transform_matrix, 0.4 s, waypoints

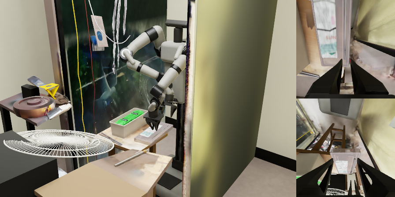R 189 77 72, 29 6 -96, -19 98 0, 65. L 417 169 84, -18 -4 -98, -21 98 0, 21. Camera 1645 1198 853, -71 -62 -34, -66 75 0
right matrix: -0.938 -0.190 0.290 0.189 -0.181 0.982 0.058 0.077 -0.295 0.002 -0.955 0.072; gripper: 0.065
left matrix: -0.961 -0.206 -0.182 0.417 -0.202 0.979 -0.040 0.169 0.187 -0.002 -0.982 0.084; gripper: 0.021

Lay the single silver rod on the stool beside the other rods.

right matrix: -0.939 -0.194 0.285 0.187 -0.183 0.981 0.064 0.079 -0.292 0.008 -0.956 0.073; gripper: 0.066
left matrix: -0.963 -0.199 -0.180 0.417 -0.195 0.980 -0.038 0.168 0.184 -0.002 -0.983 0.073; gripper: 0.022
